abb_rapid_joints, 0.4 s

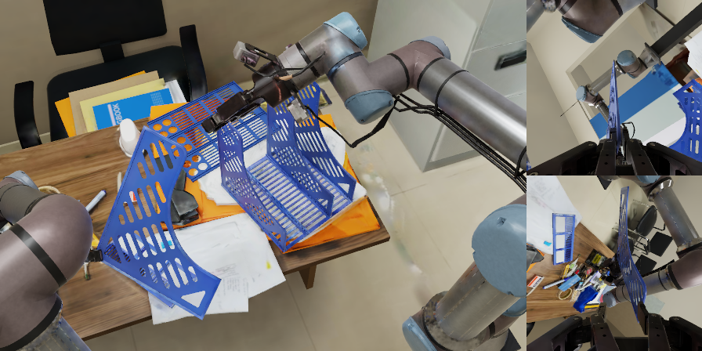R joints 102 -94 103 -118 -30 -10, 410 155 453, -2 88 -47, -55 38 74, 44. L joints 118 -53 89 -19 -131 143, 329 434 251, -32 -92 24, 55 -39 -74, 10. Camera -295 308 1291, 55 -20 -81, -34 -94 0
T_ROB_R: MoveAbsJ [102.2,-93.9,102.7,-117.9,-29.9,-10.1], vmax, fine, tool0;
T_ROB_R: g_MoveTo 44.2;
T_ROB_L: MoveAbsJ [117.9,-52.8,89.5,-19.2,-130.8,142.5], vmax, fine, tool0;
T_ROB_L: g_MoveTo 9.6;

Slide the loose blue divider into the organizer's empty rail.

T_ROB_R: MoveAbsJ [107.5,-96.0,105.1,-129.8,-36.3,1.0], vmax, fine, tool0;
T_ROB_R: g_MoveTo 38.6;
T_ROB_L: MoveAbsJ [117.9,-52.7,89.4,-19.2,-130.7,142.6], vmax, fine, tool0;
T_ROB_L: g_MoveTo 0.1;
